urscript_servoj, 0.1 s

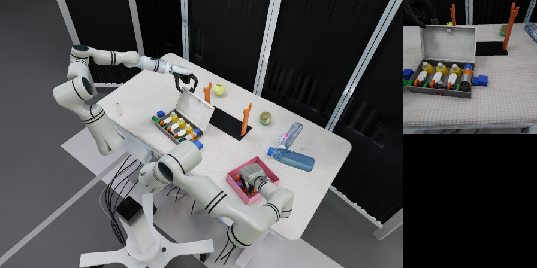R joints -5 -71 66 -80 -32 -53 -114, 266 -339 65, -31 6 -95, 51 85 -12, 23, tips -16 98 108, -32 119 133, -29 87 77, -41 86 60, -60 81 54. L joints -38 -74 -52 -78 -130 10 -155, 489 162 163, -29 -71 -64, 92 -38 0, 58, tips 20 86 122, 43 133 141, 36 84 80, 49 85 63, 64 81 53. Camera -328 -574 1150, 50 40 -77, 63 -78 0
servoj([-0.0931, -1.2431, 1.1506, -1.4030, -0.5615, -0.9323, -1.9980]) # right
rq_move(198) # right
set_thumb([-0.016, 0.098, 0.108]) # right
set_index([-0.032, 0.119, 0.133]) # right
set_middle([-0.029, 0.087, 0.077]) # right
set_ring([-0.041, 0.086, 0.060]) # right
set_little([-0.060, 0.081, 0.054]) # right
servoj([-0.6545, -1.2999, -0.9134, -1.3578, -2.2749, 0.1792, -2.7100]) # left
rq_move(110) # left
set_thumb([0.020, 0.086, 0.122]) # left
set_index([0.043, 0.133, 0.141]) # left
set_middle([0.036, 0.084, 0.080]) # left
set_ring([0.049, 0.085, 0.063]) # left
set_little([0.064, 0.081, 0.053]) # left

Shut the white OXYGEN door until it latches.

servoj([-0.0949, -1.2443, 1.1495, -1.4086, -0.5628, -0.9279, -1.9990]) # right
rq_move(182) # right
set_thumb([-0.015, 0.098, 0.108]) # right
set_index([-0.032, 0.118, 0.133]) # right
servoj([-0.6124, -1.1811, -0.8593, -1.5180, -2.2893, 0.1019, -2.7651]) # left
rq_move(92) # left
set_thumb([0.020, 0.087, 0.121]) # left
